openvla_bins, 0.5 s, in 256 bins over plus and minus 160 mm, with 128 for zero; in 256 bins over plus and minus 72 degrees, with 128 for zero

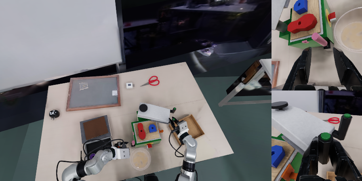R 214 170 951, -45 -66 60, 89 -38 24, 18. L -46 310 891, 65 -2 76, 12 99 -7, 35. Camera 1067, 1 -50 -87

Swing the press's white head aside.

134 102 144 125 133 133 37 135 126 130 122 116 140 112
